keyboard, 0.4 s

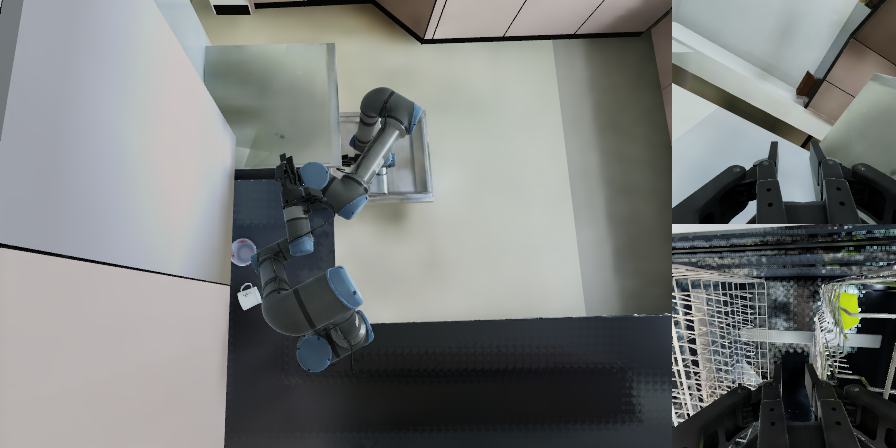R -15 1956 723, -99 15 3, -15 -99 -2, 24. L -164 1239 468, -18 1 98, 49 87 8, 32. Camera 2418, 0 98 20, 100 0 0

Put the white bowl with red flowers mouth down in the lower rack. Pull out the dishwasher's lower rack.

R> a2 f39 s14 e1 l2 x1
